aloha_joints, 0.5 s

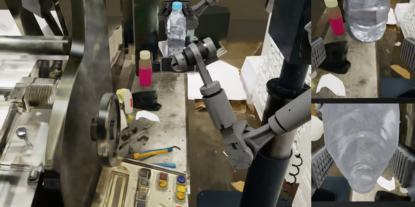R joints -42 95 102 -112 72 114 -25, 370 1 330, -4 81 -59, 100 4 -1, 56. L joints 47 103 -93 -112 -59 100 25, 371 62 217, 3 -87 -50, -100 -5 2, 81. Camera 381 1021 699, 5 -84 -55, -100 -6 0
[0.816, 1.804, -1.620, -1.954, -1.037, 1.744, 0.436, 1.00, -0.741, 1.654, 1.773, -1.955, 1.260, 1.991, -0.438, 0.69]

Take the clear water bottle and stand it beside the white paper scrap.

[0.810, 1.816, -1.610, -1.958, -1.042, 1.723, 0.443, 1.00, -0.741, 1.654, 1.773, -1.955, 1.260, 1.991, -0.438, 0.57]
